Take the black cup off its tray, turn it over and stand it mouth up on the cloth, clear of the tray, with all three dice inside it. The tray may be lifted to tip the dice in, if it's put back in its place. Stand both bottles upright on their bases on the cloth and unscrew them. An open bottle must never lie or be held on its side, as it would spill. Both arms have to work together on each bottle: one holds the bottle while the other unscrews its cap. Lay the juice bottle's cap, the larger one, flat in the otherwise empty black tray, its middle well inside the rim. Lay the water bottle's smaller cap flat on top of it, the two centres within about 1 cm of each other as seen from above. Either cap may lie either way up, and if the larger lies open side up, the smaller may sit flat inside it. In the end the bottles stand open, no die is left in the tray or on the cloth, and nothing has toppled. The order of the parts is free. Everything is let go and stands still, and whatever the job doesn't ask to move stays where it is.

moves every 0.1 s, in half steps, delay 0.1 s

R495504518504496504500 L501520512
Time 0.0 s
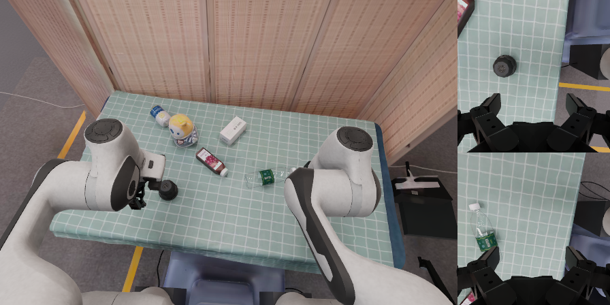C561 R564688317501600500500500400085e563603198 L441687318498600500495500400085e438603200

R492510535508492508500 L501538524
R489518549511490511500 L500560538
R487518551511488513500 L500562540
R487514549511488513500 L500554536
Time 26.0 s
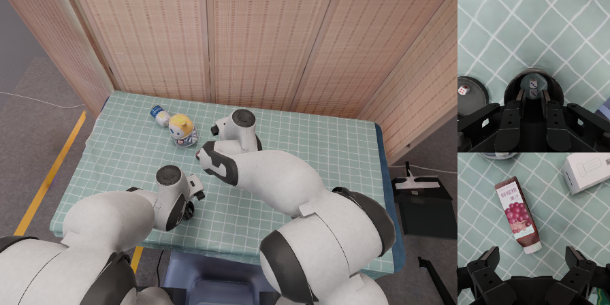C561 R500728370485598513588507548085e542606267 L462747321500600500553500415023e444596249

L502452500
L485438523500508500500
L468444544498518500500
L453480561498518500500
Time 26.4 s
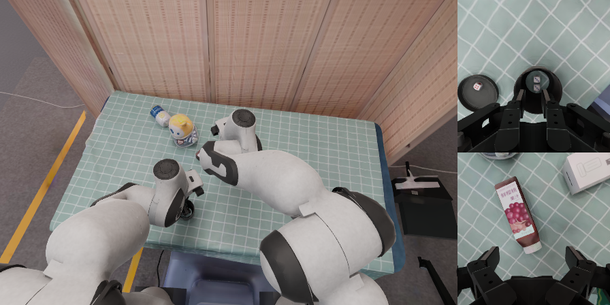C561 R500728370485598513588507548085e542606267 L460737324500600501549501413022e443595242

L455502559498516500500
L463516552498516498500
L461518554500516498500
L459520554500516500500
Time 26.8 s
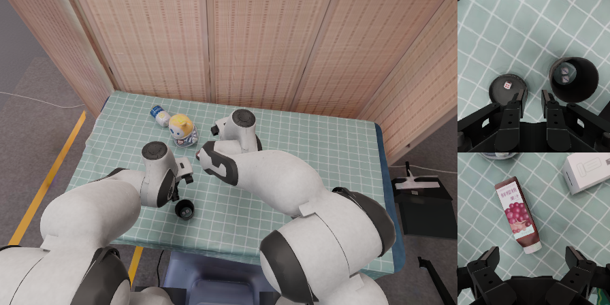C561 R500728370485598513588507548085e542606267 L451737336500600500538500408022e441596250

L467526546500516500500
L482518529500510500500
L491522513500506500500
L496528504
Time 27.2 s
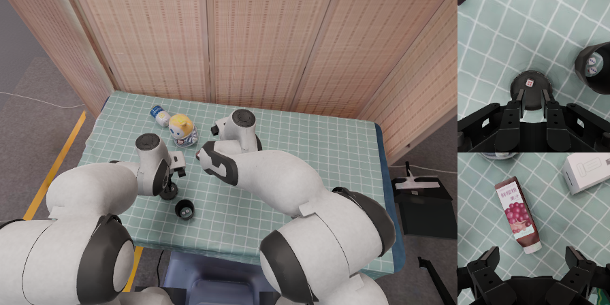C561 R500728370485598513588507548085e542606267 L445741344500600500530500405022e440599260

L496534506500504500500
L496528508500506500500
L496518506
L496516504
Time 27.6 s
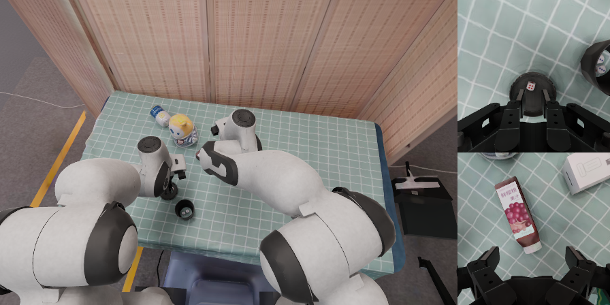C561 R500728370485598513588507548085e542606267 L445747345500600499527499404022e440601265

L496516502502502500500
L496516504
L498516504500504500500
L496514502
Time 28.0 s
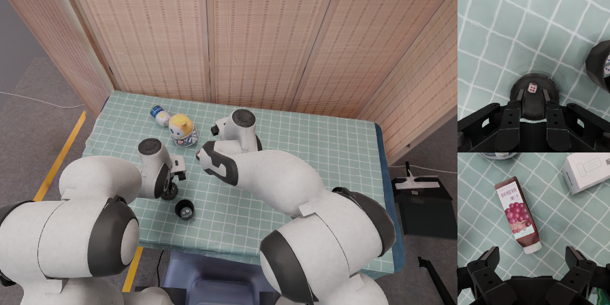C561 R500728370485598513588507548085e542606267 L444750345500600500525500403022e440602268

L498508504
hold
hold
hold
